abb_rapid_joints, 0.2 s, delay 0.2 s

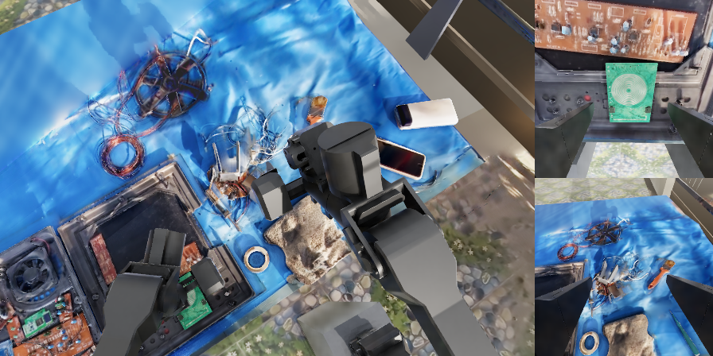R joints 1 69 74 -43 0 0, 354 -225 281, 78 1 -63, 1 -100 -1, 86. L joints -33 101 70 -60 0 -39, 259 64 51, -1 0 -100, 11 -99 0, 86. Camera 181 -87 777, 30 -15 -94, -45 -89 0
T_ROB_R: MoveAbsJ [0.5,69.4,73.6,-43.3,-0.4,0.3], vmax, fine, tool0;
T_ROB_R: g_MoveTo 86.0;
T_ROB_L: MoveAbsJ [-32.8,101.4,70.1,-59.6,0.3,-38.6], vmax, fine, tool0;
T_ROB_L: g_MoveTo 86.0;

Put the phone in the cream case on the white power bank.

T_ROB_L: MoveAbsJ [-31.6,100.8,71.1,-60.8,0.3,-37.6], vmax, fine, tool0;
T_ROB_L: g_MoveTo 85.7;
